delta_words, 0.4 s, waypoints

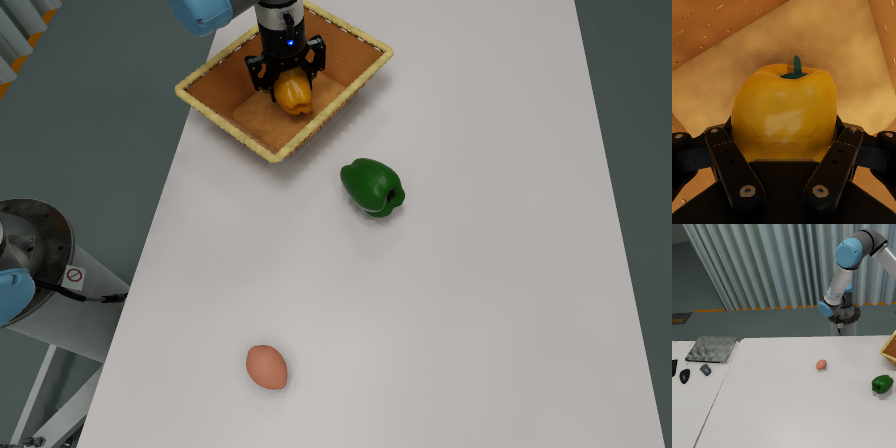R -89 636 606, 0 100 0, 92 -1 39, 71. Camera 674, 0 89 45, 100 0 0

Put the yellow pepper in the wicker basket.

R left 1 down 4 near 1 tipaway 0 open 18
